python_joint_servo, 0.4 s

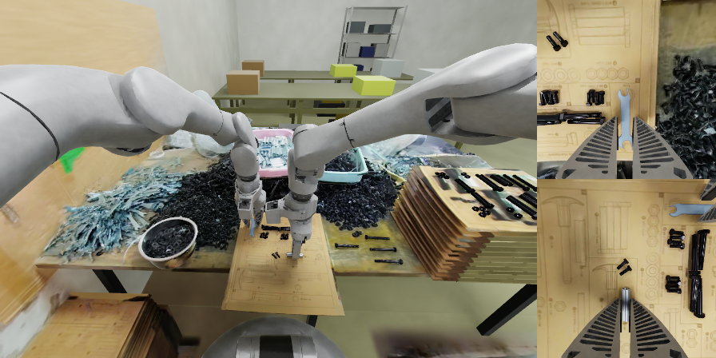R joints 31 -18 -124 -91 66 -55 30, 337 -67 24, 0 0 -100, 100 -6 0, 13. L joints -30 0 150 -47 5 -46 -26, 469 78 25, 15 -1 -99, 9 100 0, 24. Base. Camera -116 23 614, 83 -1 -55, -1 -100 0
right.servo_j([0.534, -0.311, -2.168, -1.589, 1.156, -0.952, 0.515])
right.gripper.move(0.013)
left.servo_j([-0.518, -0.004, 2.611, -0.820, 0.092, -0.805, -0.451])
left.gripper.move(0.024)
base.move(0.000, 0.000, 0.000)

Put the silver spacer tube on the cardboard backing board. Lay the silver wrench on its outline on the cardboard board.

right.servo_j([0.593, -0.334, -2.161, -1.639, 1.167, -0.973, 0.549])
right.gripper.move(0.026)
left.servo_j([-0.601, 0.025, 2.607, -0.917, 0.066, -0.801, -0.478])
left.gripper.move(0.039)
